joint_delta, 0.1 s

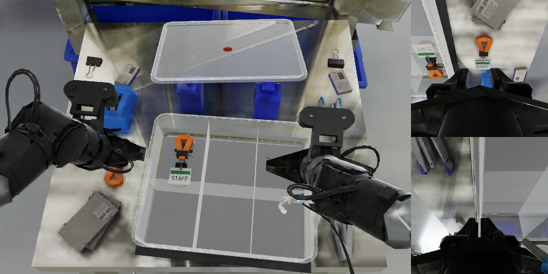R joints 39 90 -47 -43 35 76, 316 -153 66, 56 -4 -82, 7 100 0, 3. L joints -24 86 -58 9 49 -23, 310 194 96, 35 -1 -94, 7 100 2, 34. Camera 7 -14 705, 49 6 -87, 4 -100 -5

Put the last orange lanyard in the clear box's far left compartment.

R500500500500500500497 L530507578488403530510
